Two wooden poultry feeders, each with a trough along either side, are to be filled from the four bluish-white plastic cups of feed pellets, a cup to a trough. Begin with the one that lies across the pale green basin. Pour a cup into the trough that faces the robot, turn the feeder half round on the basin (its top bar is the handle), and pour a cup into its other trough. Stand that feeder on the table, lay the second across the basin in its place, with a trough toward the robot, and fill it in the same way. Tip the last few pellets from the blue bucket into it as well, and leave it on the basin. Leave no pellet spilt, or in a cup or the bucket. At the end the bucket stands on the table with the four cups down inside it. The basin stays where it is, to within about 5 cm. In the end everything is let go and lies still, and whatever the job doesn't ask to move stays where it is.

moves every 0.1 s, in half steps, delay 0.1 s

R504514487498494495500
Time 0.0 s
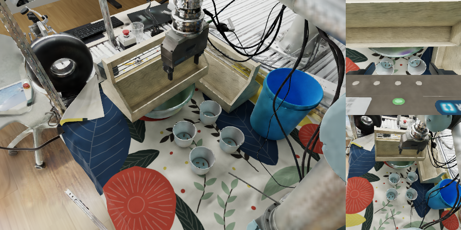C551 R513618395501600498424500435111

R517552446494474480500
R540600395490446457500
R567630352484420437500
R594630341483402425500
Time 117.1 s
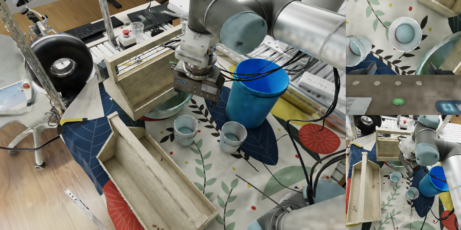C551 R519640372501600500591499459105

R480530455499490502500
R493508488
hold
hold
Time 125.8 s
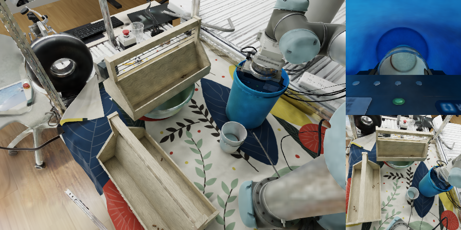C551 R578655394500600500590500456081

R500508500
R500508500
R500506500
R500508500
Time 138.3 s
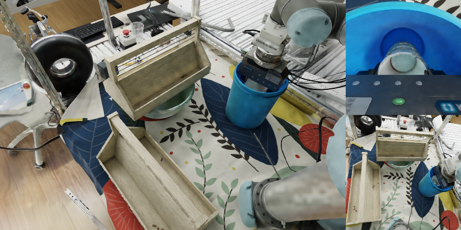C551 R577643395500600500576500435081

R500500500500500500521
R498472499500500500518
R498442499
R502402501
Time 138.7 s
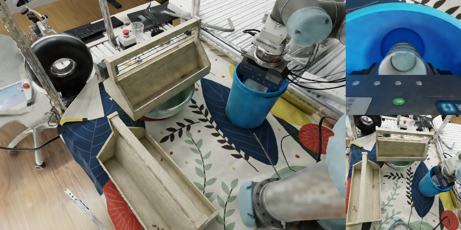C551 R577641395500600500576500435100

R505386503
R497376501
R487378496
R457390484
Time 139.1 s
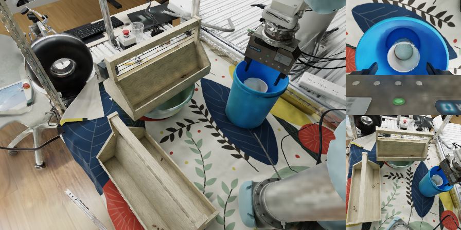C551 R577621395500600500576500435100

R435402473
R416412466
R416412466
R415414465
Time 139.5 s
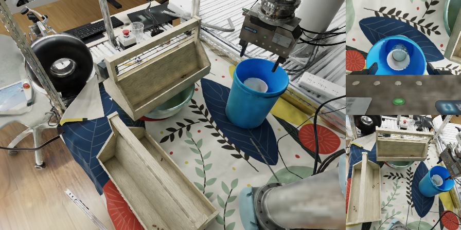C551 R566604390500600500576500435100

R415416465
R413416465
R415418465
R415418465
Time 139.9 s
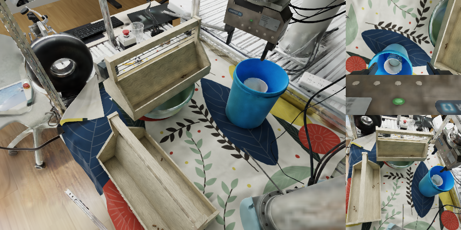C551 R551589384500600500576500435100

R415418465
R415416465
R415416465
R416418466
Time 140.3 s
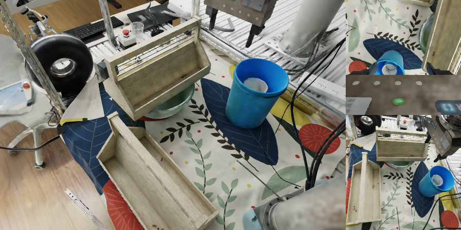C551 R536574378500600500576500435100

R419420465
R433432472
R445444476
R470468488
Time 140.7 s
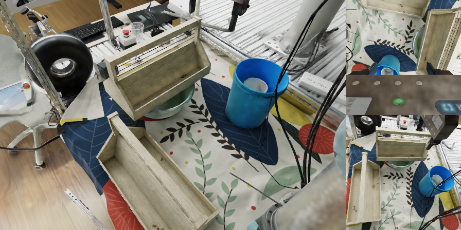C551 R522561373500600500576500435100

R487486494
hold
hold
hold
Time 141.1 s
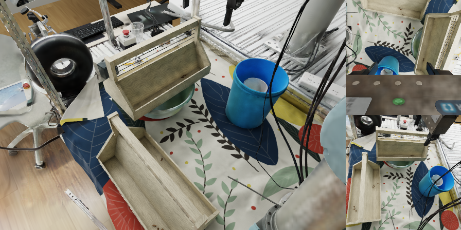C551 R519558372500600500576500435100

hold
hold
hold
hold
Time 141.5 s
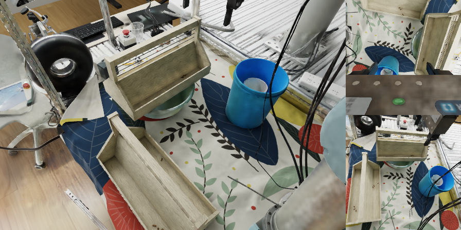C551 R519558372500600500576500435100

hold
hold
hold
hold
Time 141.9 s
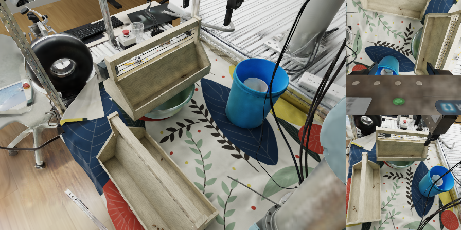C551 R519558372500600500576500435100

hold
hold
hold
hold
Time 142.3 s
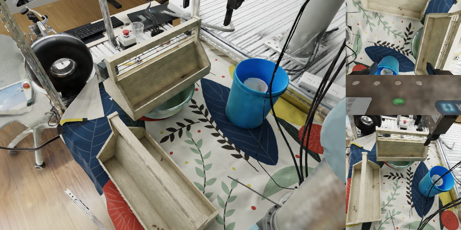C551 R519558371500600500576500435100

done
